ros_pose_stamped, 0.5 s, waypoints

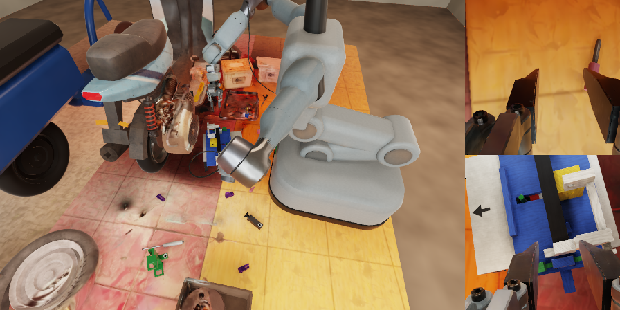R 413 -121 277, -17 47 -87, 98 19 -9, 31. L 192 192 148, -5 -52 -85, -100 1 6, 32. Camera 63 880 1126, 16 -63 -76, -97 -25 0
right_pose: {position: {x: 0.4134, y: -0.1207, z: 0.2773}, orientation: {x: -0.623, y: -0.738, z: -0.128, w: 0.224}}
right_gripper: {position: 0.0308}
left_pose: {position: {x: 0.1918, y: 0.1923, z: 0.1483}, orientation: {x: 0.683, y: -0.679, z: 0.170, w: 0.210}}
left_gripper: {position: 0.0320}

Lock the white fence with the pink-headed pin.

right_pose: {position: {x: 0.4381, y: -0.1833, z: 0.3335}, orientation: {x: -0.668, y: -0.646, z: -0.191, w: 0.316}}
right_gripper: {position: 0.0310}
left_pose: {position: {x: 0.1374, y: 0.2116, z: 0.0698}, orientation: {x: 0.593, y: -0.779, z: 0.124, w: 0.161}}
left_gripper: {position: 0.0305}
